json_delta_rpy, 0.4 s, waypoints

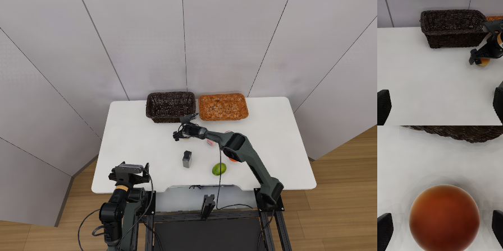R 372 75 31, 37 11 -92, 28 -96 0, 100. L 104 285 269, 87 -12 -47, -11 -99 6, 100. Camera -174 42 1078, 50 1 -87, -2 -100 -3

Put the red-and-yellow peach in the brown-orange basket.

{"right": {"position": {"x": 6.4, "y": 1.5, "z": -1.9}, "rotation": {"roll": 0.8, "pitch": -0.7, "yaw": 0.4}, "grip": 0.24}, "left": {"position": {"x": -0.7, "y": -40.0, "z": 0.0}, "rotation": {"roll": 0.1, "pitch": 6.2, "yaw": -18.2}, "grip": 0.94}}
